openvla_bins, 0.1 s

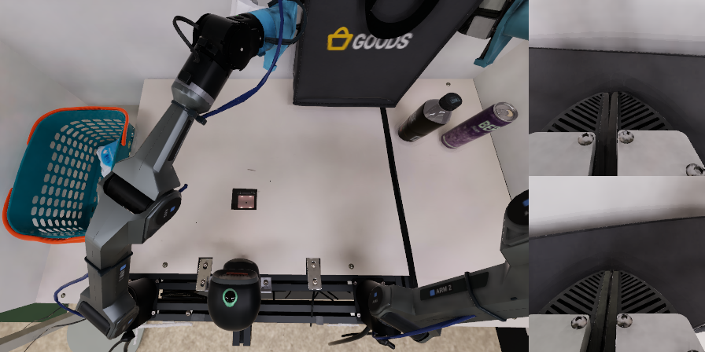R 362 -324 395, -42 -67 61, 20 59 78, 0. L 83 -325 438, 57 -58 58, 25 -55 -80, 0. Camera 583, -1 -28 -96

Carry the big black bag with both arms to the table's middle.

130 128 129 128 129 129 0 126 127 130 128 127 128 0
